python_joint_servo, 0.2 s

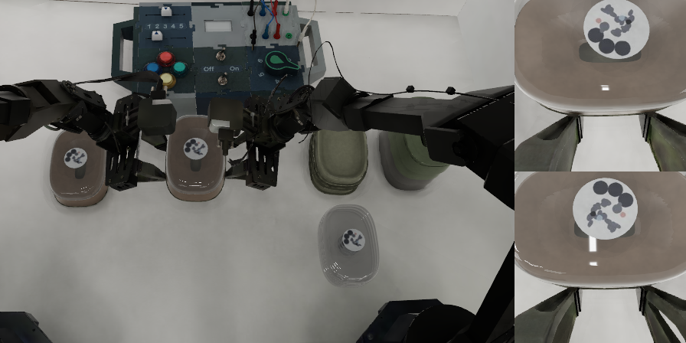R joints 26 24 29 57 35 -111, 321 -27 73, 1 55 -83, 100 -2 0, 47. L joints -15 21 33 -56 43 120, 319 85 74, -4 -56 -83, -100 3 3, 48. Camera 4 -2 767, 39 -9 -92, -4 -100 8
right.servo_j([0.446, 0.410, 0.513, 1.000, 0.605, -1.944])
right.gripper.move(0.047)
left.servo_j([-0.268, 0.363, 0.575, -0.970, 0.744, 2.099])
left.gripper.move(0.048)

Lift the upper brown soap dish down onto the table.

right.servo_j([0.318, 0.440, 0.616, 1.105, 0.624, -2.208])
left.servo_j([-0.442, 0.463, 0.510, -1.109, 0.637, 2.093])
left.gripper.move(0.049)
